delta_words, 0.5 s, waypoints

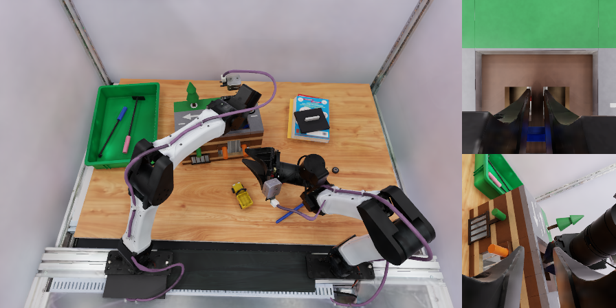R 46 750 428, -98 -6 19, 13 -91 39, 33. L -2 796 609, -10 65 75, 99 0 13, 12. Camera 960, 0 86 51, 100 0 0

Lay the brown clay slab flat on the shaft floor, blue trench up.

R right 0 close 1 L right 1 down 3 tipaway 0 close 12
